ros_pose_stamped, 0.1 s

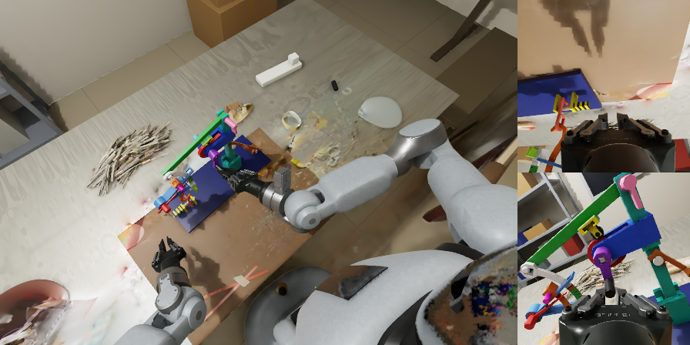R 512 20 210, 88 35 -31, 17 -87 -46, 16. L 447 273 111, 77 -3 -64, 4 100 0, 15. Camera 138 129 960, 36 -24 -90, -55 -83 0
right_pose: {position: {x: 0.5118, y: 0.0199, z: 0.2096}, orientation: {x: -0.809, y: 0.056, z: -0.530, w: 0.250}}
right_gripper: {position: 0.0163}
left_pose: {position: {x: 0.4465, y: 0.2734, z: 0.1113}, orientation: {x: 0.016, y: 0.905, z: -0.009, w: 0.425}}
left_gripper: {position: 0.0149}

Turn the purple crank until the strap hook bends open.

right_pose: {position: {x: 0.5110, y: 0.0269, z: 0.2119}, orientation: {x: -0.807, y: 0.053, z: -0.530, w: 0.253}}
right_gripper: {position: 0.0000}
left_pose: {position: {x: 0.4467, y: 0.2735, z: 0.1112}, orientation: {x: 0.016, y: 0.905, z: -0.009, w: 0.425}}
left_gripper: {position: 0.0146}
